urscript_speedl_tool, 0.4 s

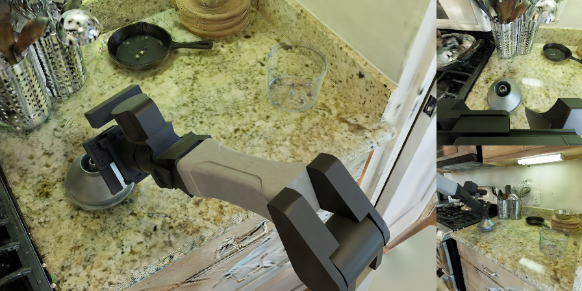R -169 740 527, -58 59 56, 71 3 70, 71. Camera 850, 0 79 61, 100 0 0

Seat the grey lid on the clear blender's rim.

speedl(in_tool([0.003, -0.008, 0.003, 0.03, 0.00, -0.01]), a=5)
rq_move(4)
